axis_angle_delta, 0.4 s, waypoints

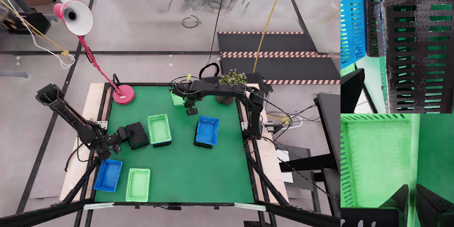R 183 -78 90, 28 6 -96, -93 -23 -28, 5. L -24 253 69, 35 -75 -56, -22 51 -83, 78. Camera -252 8 922, 40 2 -92, 1 -100 -1

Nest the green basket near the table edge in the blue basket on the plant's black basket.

right position: -6.9 -5.7 8.9; rotation: -0.04 0.05 1.00 19.1; gripper: 0.0
left position: -1.1 2.0 -0.8; rotation: 0.52 0.84 0.14 0.3; gripper: 7.8
